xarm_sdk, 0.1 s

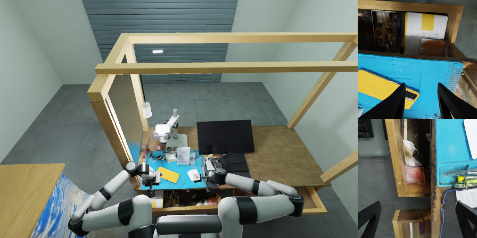R 301 -168 112, -3 7 -100, 100 -4 -3, 89. L 313 177 120, -1 -1 -100, -9 100 -1, 38. Camera -107 33 1132, 69 -2 -72, -2 -100 0
right.set_servo_cartesian([301.5, -167.7, 111.7, -178.1, -3.7, 87.4])
right.set_gripper_position(839)
left.set_servo_cartesian([313.2, 177.5, 120.5, -179.6, -0.7, -174.7])
left.set_gripper_position(356)

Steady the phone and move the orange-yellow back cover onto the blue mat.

right.set_servo_cartesian([307.0, -152.7, 108.9, -178.2, -6.6, 86.4])
left.set_servo_cartesian([325.9, 178.5, 120.8, -179.6, -0.1, -171.8])
left.set_gripper_position(362)
